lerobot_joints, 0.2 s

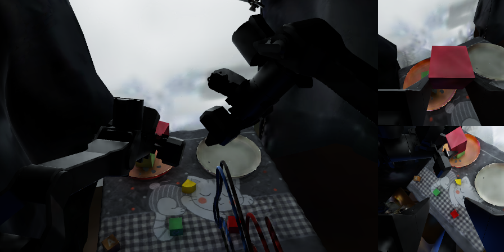R joints 21 104 115 -77 -22 -15, 356 -51 261, 22 47 -85, 67 -71 -22, 55. L joints -18 105 71 2 4 10, 498 77 152, 79 -32 -52, -44 -89 -11, 44. Camera -69 73 624, 78 -12 -61, -15 -99 0
{"right_j1.pos": 20.6, "right_j2.pos": 103.9, "right_j3.pos": 114.8, "right_j4.pos": -77.4, "right_j5.pos": -21.5, "right_j6.pos": -15.4, "right_grip.pos": 64, "left_j1.pos": -18.0, "left_j2.pos": 104.9, "left_j3.pos": 70.7, "left_j4.pos": 2.3, "left_j5.pos": 3.6, "left_j6.pos": 9.7, "left_grip.pos": 51}

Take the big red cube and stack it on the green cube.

{"right_j1.pos": 20.6, "right_j2.pos": 103.9, "right_j3.pos": 114.8, "right_j4.pos": -77.4, "right_j5.pos": -21.5, "right_j6.pos": -15.4, "right_grip.pos": 65, "left_j1.pos": -14.9, "left_j2.pos": 115.0, "left_j3.pos": 79.4, "left_j4.pos": -0.3, "left_j5.pos": 0.6, "left_j6.pos": 2.2, "left_grip.pos": 45}
